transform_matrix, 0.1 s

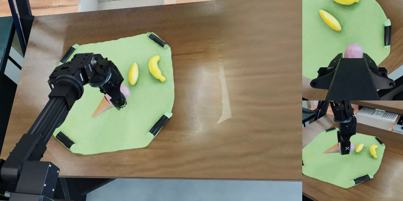R 296 -5 68, -1 0 -100, -71 -70 1, 42. Camera -9 -261 730, 40 23 -89, 11 -97 -21
matrix: 0.702 -0.712 -0.010 0.296 -0.712 -0.702 0.000 -0.005 -0.007 0.007 -1.000 0.068; gripper: 0.042

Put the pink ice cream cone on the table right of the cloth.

matrix: 0.603 -0.798 -0.001 0.283 -0.798 -0.603 0.004 -0.043 -0.004 -0.002 -1.000 0.066; gripper: 0.032
